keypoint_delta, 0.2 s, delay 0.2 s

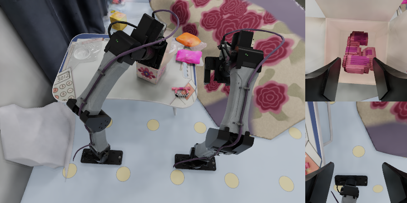R 279 601 434, 1 88 48, 100 2 -5, 87. L 3 539 494, 27 69 67, 91 3 -41, 57. Camera 638, 2 87 49, 100 -2 0

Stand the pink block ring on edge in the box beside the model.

R474490485513480540513471536 L494477489503482516511483512
